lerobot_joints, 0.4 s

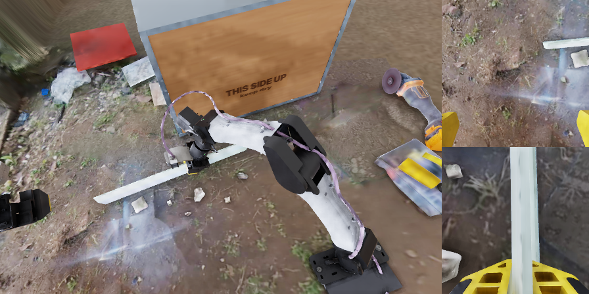R joints 34 135 111 -47 -25 -58, 398 42 59, 1 52 -86, 99 9 6, 7. L joints 17 78 94 -81 1 16, 273 390 297, 41 12 -90, 3 -99 -11, 92. Camera 5 -17 708, 56 -9 -82, -29 -95 -9
{"right_j1.pos": 34.3, "right_j2.pos": 134.9, "right_j3.pos": 111.0, "right_j4.pos": -47.0, "right_j5.pos": -24.7, "right_j6.pos": -57.6, "right_grip.pos": 8, "left_j1.pos": 16.7, "left_j2.pos": 78.0, "left_j3.pos": 94.5, "left_j4.pos": -81.1, "left_j5.pos": 0.5, "left_j6.pos": 16.0, "left_grip.pos": 97}

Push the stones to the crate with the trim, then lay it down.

{"right_j1.pos": 34.3, "right_j2.pos": 134.9, "right_j3.pos": 111.0, "right_j4.pos": -47.0, "right_j5.pos": -24.8, "right_j6.pos": -57.7, "right_grip.pos": 0, "left_j1.pos": 12.1, "left_j2.pos": 76.4, "left_j3.pos": 97.8, "left_j4.pos": -84.1, "left_j5.pos": 5.5, "left_j6.pos": 10.3, "left_grip.pos": 98}
